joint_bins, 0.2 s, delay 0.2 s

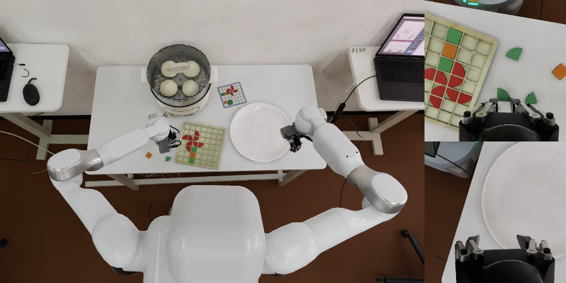R joints 15 25 -67 90 -4 -7 -69, 447 -368 130, 0 0 -100, 94 35 0, 70. L joints -5 -46 66 -91 40 -22 61, 476 192 39, 15 4 -99, -21 98 0, 23. Camera 49 -21 1396, 30 0 -95, 2 -100 1

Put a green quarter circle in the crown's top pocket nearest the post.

128 128 128 128 128 128 128 198 123 119 135 128 162 98 100 55
